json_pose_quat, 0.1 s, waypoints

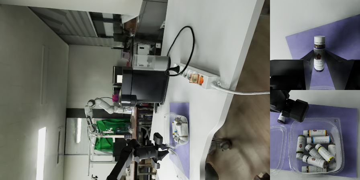R 535 168 27, 24 8 -97, 30 -96 -1, 22. Camera -33 -501 310, 88 47 -10, -7 -8 -99
{"arm": {"position": [0.535, 0.168, 0.027], "rotation": [0.022, -0.981, -0.148, -0.125], "gripper": 0.022}}

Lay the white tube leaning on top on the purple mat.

{"arm": {"position": [0.538, 0.169, 0.021], "rotation": [0.019, -0.981, -0.147, -0.125], "gripper": 0.020}}
